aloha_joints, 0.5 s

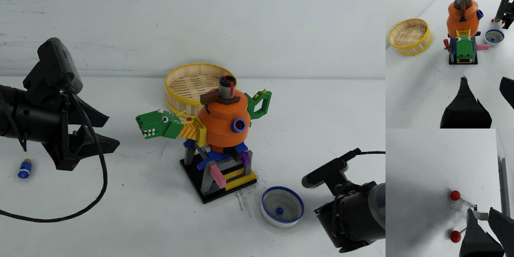R joints 25 108 -34 -90 52 89, 331 -335 38, 54 -62 -57, 5 -66 75, 26. L joints -2 75 -57 -50 53 85, 313 146 235, 43 -63 -65, -87 -47 -12, 50. Camera 14 19 515, 74 -1 -67, 0 -100 1
[-0.038, 1.310, -1.003, -0.876, 0.928, 1.489, 0.50, 0.428, 1.878, -0.596, -1.572, 0.912, 1.546, 0.26]

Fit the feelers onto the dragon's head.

[-0.038, 1.310, -1.003, -0.876, 0.928, 1.489, 0.50, 0.424, 1.878, -0.603, -1.572, 0.903, 1.546, 0.22]
